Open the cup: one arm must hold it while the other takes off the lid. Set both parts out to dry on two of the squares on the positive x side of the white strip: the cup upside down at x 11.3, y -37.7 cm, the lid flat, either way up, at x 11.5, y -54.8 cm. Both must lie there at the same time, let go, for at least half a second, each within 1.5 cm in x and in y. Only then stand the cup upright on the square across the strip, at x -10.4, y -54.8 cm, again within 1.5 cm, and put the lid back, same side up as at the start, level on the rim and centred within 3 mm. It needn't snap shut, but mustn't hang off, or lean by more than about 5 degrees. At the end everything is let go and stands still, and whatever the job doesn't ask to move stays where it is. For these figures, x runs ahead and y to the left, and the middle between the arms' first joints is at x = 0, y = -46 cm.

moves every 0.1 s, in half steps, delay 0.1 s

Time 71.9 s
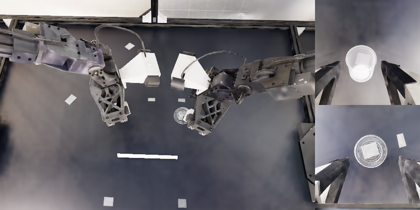C564 R518668331458590513532502595058 L475670332509600501525499403048

L494510497
L496506498
hold
hold
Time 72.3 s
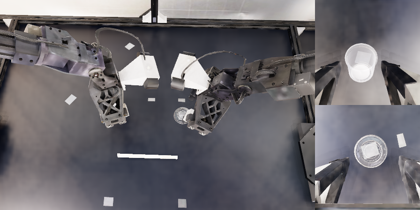C564 R518668331458590513532502595058 L474672332507600501525499403048

hold
L500500500500498500492
L500500500500498500492
L500500498500500500484
L500500498500500500484
L500500500500500500484
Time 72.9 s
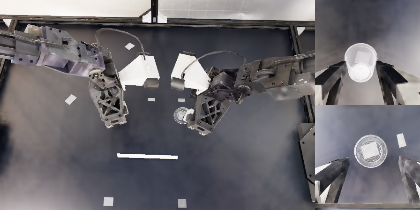C564 R518668331458590513532502595058 L474672332507600501525499403033

L500500500500500500484
L500500502500500500492
L500500502500500500492
R504488500503500510500 L502484500503500488492
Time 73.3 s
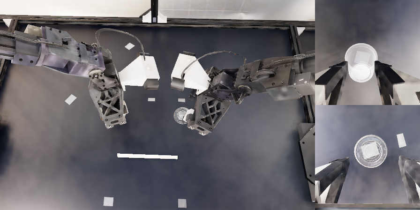C564 R518668331458590513532502595058 L474672331507600501525499403031

R505474495507500521500 L502470500505500477490
R505454489512498533500 L505450493508502465490
R504446483513496539500 L511430489511504456490
R497442476513494541500 L512426478511508454490
